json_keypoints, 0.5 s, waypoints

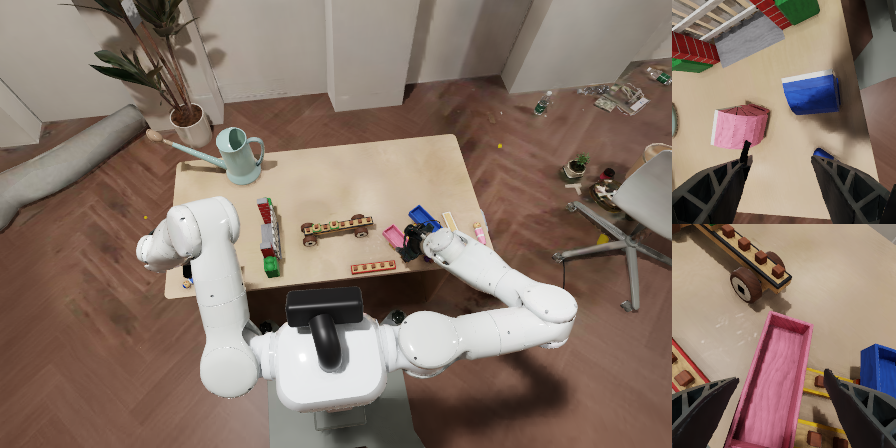R 409 -274 102, 50 33 -80, 73 -66 18, 67. L 374 391 180, 34 -10 -93, -92 19 -35, 47. Camera -138 -21 1304, 46 -1 -89, -6 -100 -2
{"right": {"points": [349.9, -313.4, 198.6, 377.8, -245.5, 94.4, 441.0, -302.4, 110.0]}, "left": {"points": [333.0, 402.8, 292.0, 343.5, 397.4, 168.0, 404.7, 385.0, 191.7]}}

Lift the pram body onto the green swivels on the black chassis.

{"right": {"points": [393.0, -321.8, 220.4, 382.6, -286.6, 95.2, 478.7, -306.4, 123.3]}, "left": {"points": [327.8, 471.8, 228.4, 327.5, 442.9, 107.4, 387.9, 465.7, 119.7]}}
